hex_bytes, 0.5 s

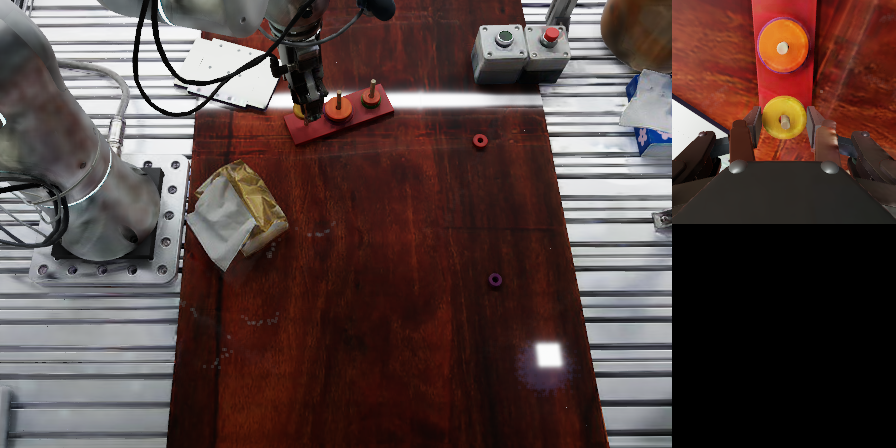R -52 782 526, 1 100 1, 36 1 -93, 40. Camera 847, 0 93 38, 100 0 0

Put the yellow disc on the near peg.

7FE7FE8BF800800800FFA
